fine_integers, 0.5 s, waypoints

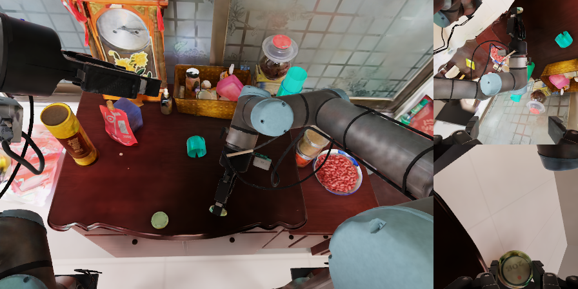R 217 -56 244, -72 27 -63, -56 29 77, 46. L 272 90 657, 36 -72 -59, 64 65 -40, 87. Camera -10 14 959, 51 -8 -86, -3 -100 8
21746,-5568,24434,13174,-20688,-9273,4638,27211,9026,65740,6789,22545,-8701,8738

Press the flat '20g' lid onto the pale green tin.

22626,5756,16099,22733,-17907,-3037,592,27210,9028,65734,6778,22544,-8704,8754
